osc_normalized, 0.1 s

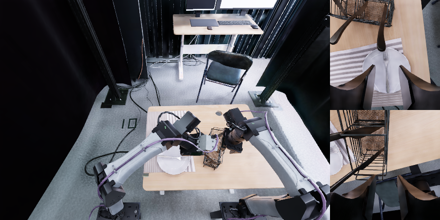R 243 -237 192, 22 -6 -97, -33 -94 -1, 35. L 221 -59 249, 0 -64 -77, -97 18 -15, 38. Camera -42 60 878, 62 1 -78, 0 -100 -2

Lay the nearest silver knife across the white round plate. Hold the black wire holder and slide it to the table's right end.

[0.000, 0.000, 0.000, 0.003, 0.003, 0.002, 0.21, 0.001, 0.001, 0.003, 0.000, 0.000, 0.000, 0.09]
